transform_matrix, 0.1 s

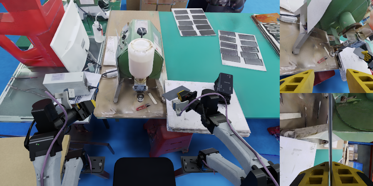R 314 -191 204, 77 49 -40, 37 15 92, 2. L 201 239 304, 77 -53 -35, -21 -73 65, 43. Camera -115 40 868, 55 -3 -84, -1 -100 2
right matrix: -0.511 0.372 0.775 0.314 0.857 0.149 0.494 -0.191 0.068 0.916 -0.395 0.204; gripper: 0.002
left matrix: 0.602 -0.210 0.771 0.201 0.427 -0.731 -0.532 0.239 0.675 0.649 -0.350 0.304; gripper: 0.043

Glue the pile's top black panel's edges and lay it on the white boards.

right matrix: -0.360 0.522 0.773 0.331 0.929 0.121 0.350 -0.226 0.089 0.844 -0.529 0.173; gripper: 0.000
left matrix: 0.605 -0.335 0.722 0.191 0.269 -0.768 -0.581 0.237 0.749 0.546 -0.374 0.305; gripper: 0.042
